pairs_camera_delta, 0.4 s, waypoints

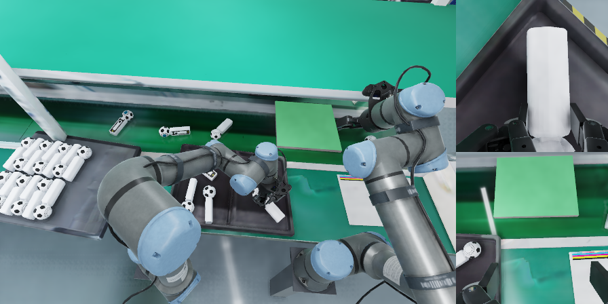R 426 -81 821, 1 10 99, 100 8 -2, 87. L 167 213 1016, 12 71 70, -78 50 -37, 43. Camera 1039, 2 -57 -82

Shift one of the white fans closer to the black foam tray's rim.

L: position x=-3 y=+3 z=-15 rotation rx=-0.1 ry=-10.5 rz=-16.0 grip=-40
